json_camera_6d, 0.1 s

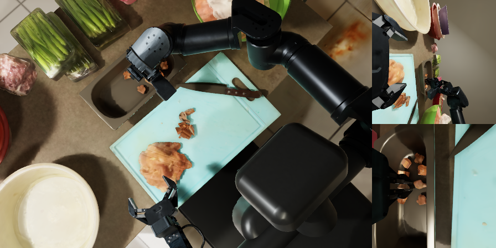R -158 -182 1027, -19 -5 98, -72 69 -11, 14. L -120 173 857, -53 -76 37, 84 -54 10, 107. Camera 1012, 0 -16 -99
{"right": {"position": [-0.158, -0.182, 1.027], "rotation": [0.668, 0.725, 0.166, -0.718, 0.687, -0.110], "gripper": 0.014}, "left": {"position": [-0.120, 0.173, 0.857], "rotation": [-0.122, -0.358, -0.926, 0.836, -0.539, 0.098], "gripper": 0.107}}

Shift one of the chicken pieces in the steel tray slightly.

{"right": {"position": [-0.158, -0.178, 1.028], "rotation": [0.667, 0.726, 0.165, -0.718, 0.686, -0.114], "gripper": 0.010}, "left": {"position": [-0.120, 0.173, 0.857], "rotation": [-0.122, -0.358, -0.926, 0.836, -0.539, 0.098], "gripper": 0.107}}
